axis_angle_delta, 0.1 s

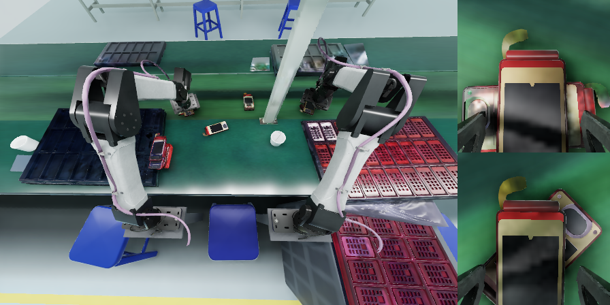R 542 -429 24, 36 -17 -92, -42 -91 0, 75. L 531 222 23, 51 20 -84, 36 -93 -1, 75. Camera 22 -20 558, 41 3 -91, 2 -100 -2

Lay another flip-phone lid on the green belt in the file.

right rotation: -0.12 0.95 0.28 0.1; gripper: 7.6
left position: 0.1 0.0 0.2; rotation: 0.22 -0.73 0.65 0.3; gripper: 7.6
